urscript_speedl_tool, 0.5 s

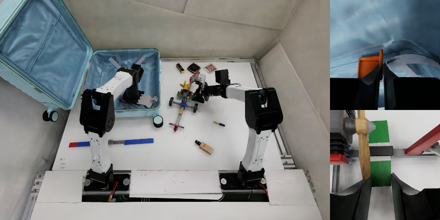R 161 817 567, -82 51 28, 33 0 95, 32. L -205 798 525, -7 100 5, -37 2 -93, 5. Camera 850, -1 86 51, 100 1 0

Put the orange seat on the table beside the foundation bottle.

speedl(in_tool([0.000, 0.000, 0.000, 0.00, 0.00, 0.00]), a=5) # right
rq_move(198) # right
speedl(in_tool([-0.002, 0.000, -0.045, -0.01, -0.01, 0.00]), a=5) # left
rq_move(255) # left
